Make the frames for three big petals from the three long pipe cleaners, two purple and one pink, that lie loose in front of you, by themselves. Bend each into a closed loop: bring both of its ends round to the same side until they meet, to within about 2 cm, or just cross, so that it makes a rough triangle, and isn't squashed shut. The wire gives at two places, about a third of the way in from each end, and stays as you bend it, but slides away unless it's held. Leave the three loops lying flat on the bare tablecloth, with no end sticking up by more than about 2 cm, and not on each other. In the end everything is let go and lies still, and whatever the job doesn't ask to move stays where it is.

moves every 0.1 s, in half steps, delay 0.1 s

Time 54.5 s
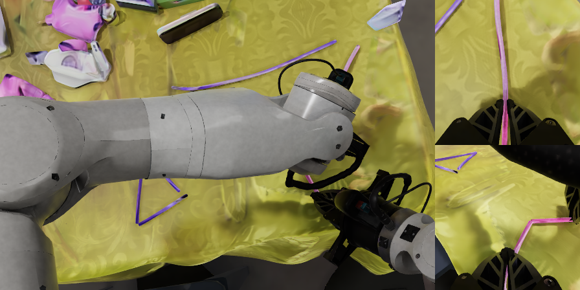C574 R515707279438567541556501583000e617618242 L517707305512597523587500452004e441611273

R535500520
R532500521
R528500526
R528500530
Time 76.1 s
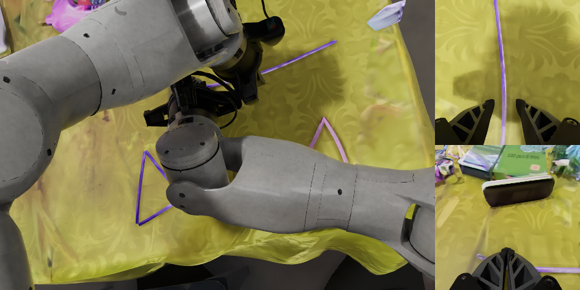C574 R465706328484567573598500521000e551656264 L492705330525596508530500405027e440596273

R499506502 L502506501
R500506500500502500500 L502506501
R498506499 L502504501
R498506499 L502504501
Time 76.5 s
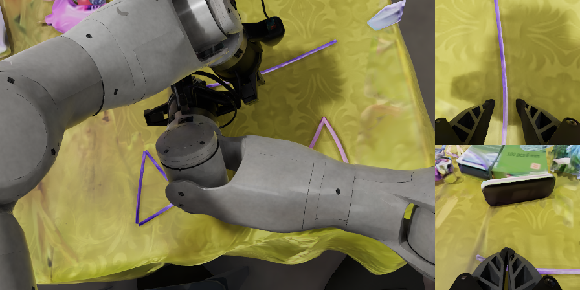C574 R465707328484567573598500521000e550656264 L492706330525597507529500404027e440596273

R499508502 L502506501502502501500
R497508501 L502506501
R498504499e493508490
Re496508489
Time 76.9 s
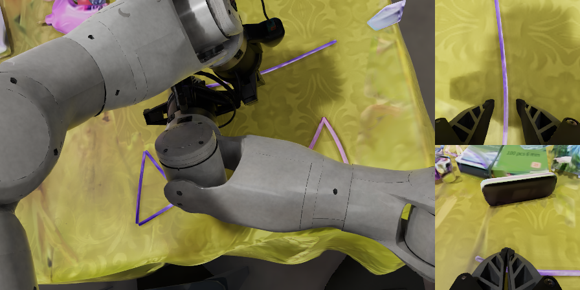C574 R465707329485567573598500521000e550656263 L492707330525597508529500404027e440597273

R502504496
R499504497
R499504497
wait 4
L501500498500502500473
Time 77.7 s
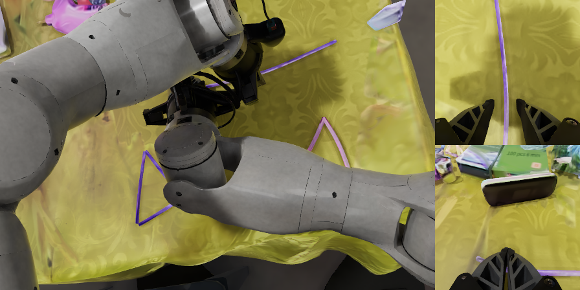C574 R464707329485567573598500520000e550657262 L492707330525597508529500404027e440597273

L501500498500502500473
R504504486 L499500497500500500487
R505504474 L498498499
R506504467 L501498498
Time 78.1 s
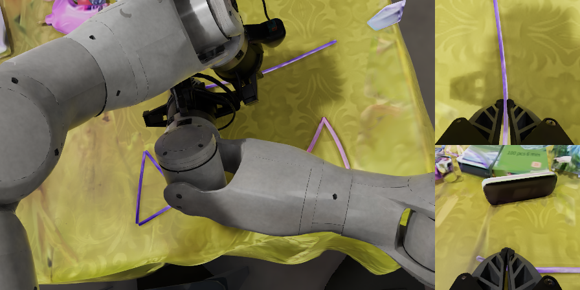C574 R465707326485567573598500520000e550658262 L492707330525596508528501404003e440597273

R506504472 L500498500
R510504472 L500500500
R515504472
R517504471e514516478
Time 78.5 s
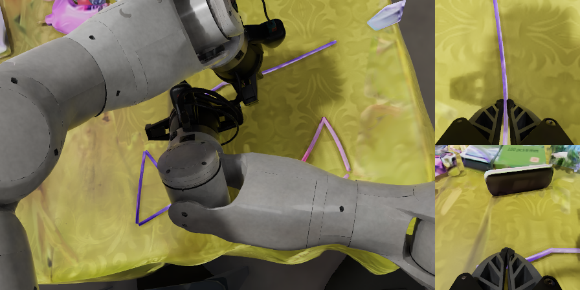C574 R466707321484567573598500520000e552659259 L492707330525597508528500404003e440597273

R516506474e513516475
R519506476
R523506477
R527506479
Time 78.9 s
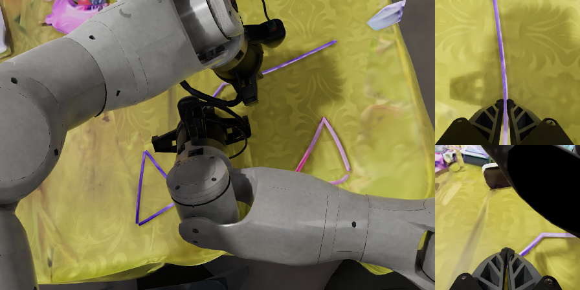C574 R469707317484566573598501521000e556661256 L492707330525597508528500404003e440597273

R526506481
R528506482
R531506485e523510477
R532506486e525512474
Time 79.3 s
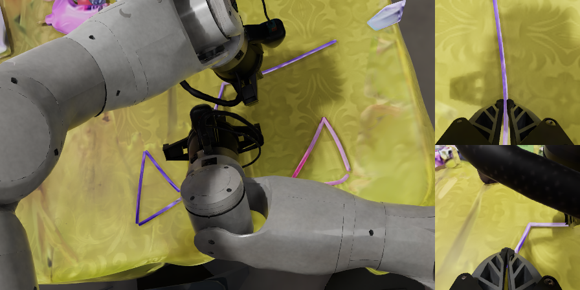C574 R474707314484566573598500521000e561662254 L492707330525597508528500404003e440597273

R530506487
R533506490
R535504496
R534500497
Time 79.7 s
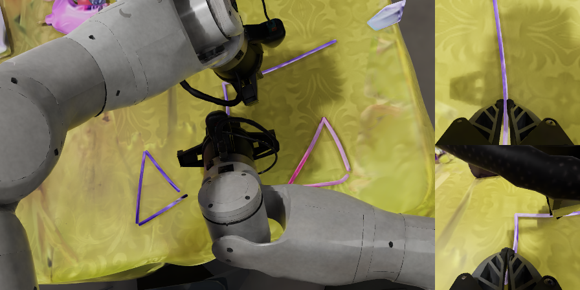C574 R479707312484567573598500521000e566663250 L492707330525597508528500404003e440597273

R529500498e521504481
R529500504e520504480
R531500509
R535500511
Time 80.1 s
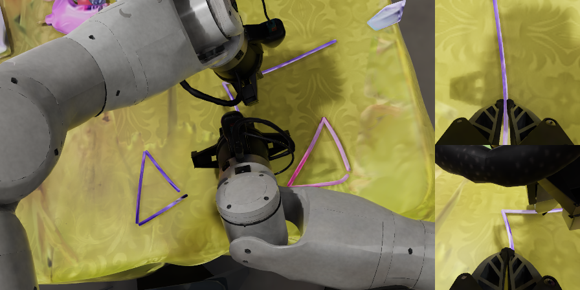C574 R485707312484567573598501521000e571663248 L492707330525597508528500404003e440597273

R531500509
R526500516
R525500522
R526500525e513498495
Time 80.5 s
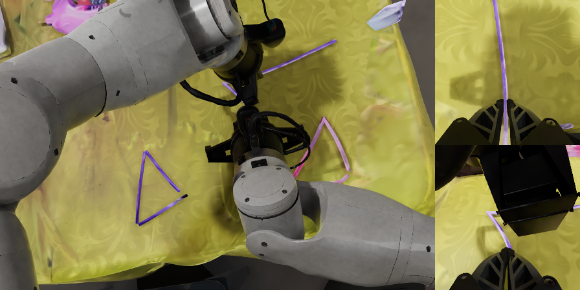C574 R489707315484567572598501521000e575662248 L492707330525597508528500404003e440597273

R525500522e510500493
R512498507
R502494496
R498482490
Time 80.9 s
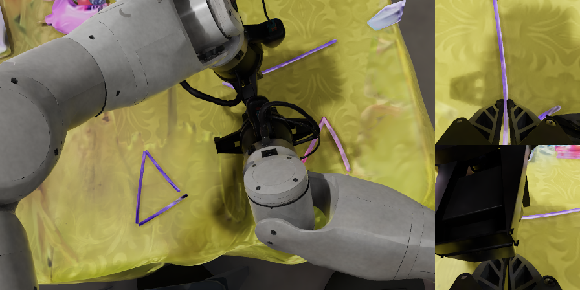C574 R492707316485567573598500520000e576661247 L492707330525597508528500404003e440597273

R498472490
R499466493
R502474496
R514486504e506504487
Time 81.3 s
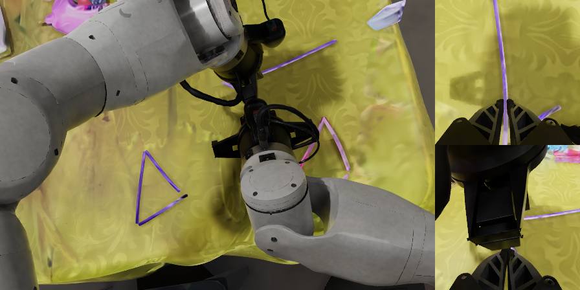C574 R491702314485567572598500521000e577662246 L492707330525597508528500404003e440597273

R526494509e514502484
R533496515
R525494513
R523494512
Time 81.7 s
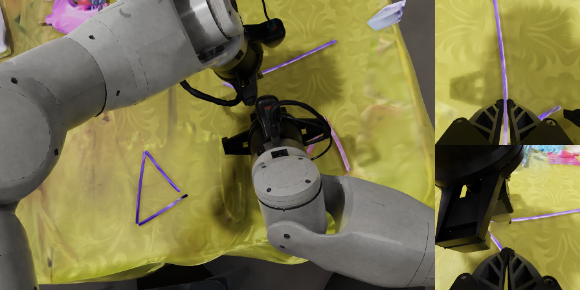C574 R496702316485567572598500521000e580661245 L492707330525597508528500404003e440597273

R525494513
R529494517
R524494515
R521494516
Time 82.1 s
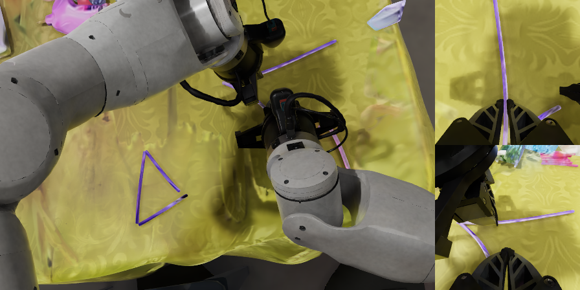C574 R501702318485567572598500521000e584659244 L492707330525597508528500404003e440597273

R522494519e511496496
R524494524e512494497
R522494520
R522496520
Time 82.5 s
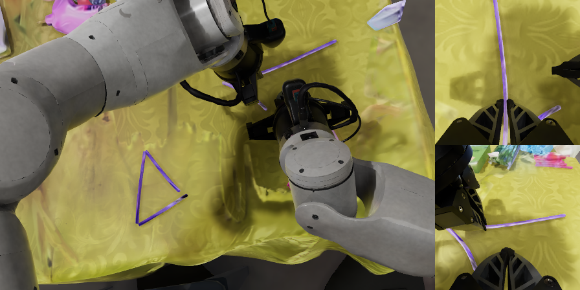C574 R505702321484567572598500521000e586658244 L492707330525597508528500404003e440597273

R520494524
R522494529
R517492525
R516494527
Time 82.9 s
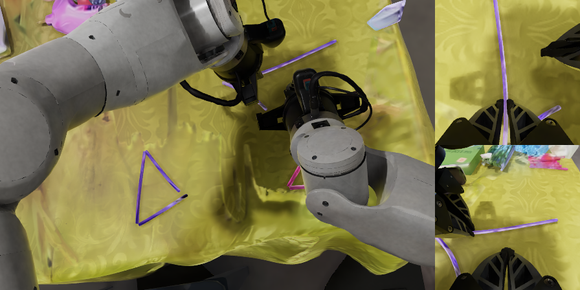C574 R509702325485568572598500521000e588656245 L492707330525597508528500404003e440597273

R516494529
R519494532
R514494528
R513494530
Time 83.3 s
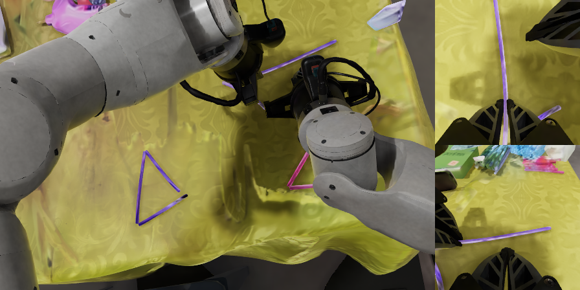C574 R511702330484567572598500521000e589655246 L492707330525597508528500404003e440597273

R512496532
R513496534
R511496529
R509496528
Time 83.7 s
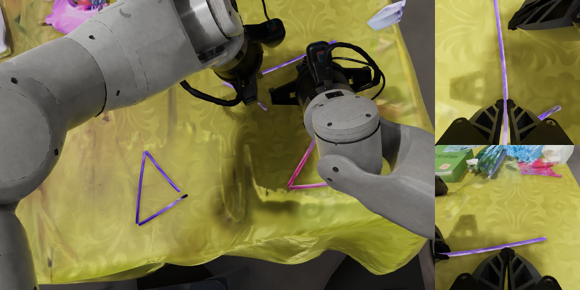C574 R513703335484567572598500521000e589654248 L492707330525597508528500404003e440597273

R508498532
R507500534
R505498528
R504506521
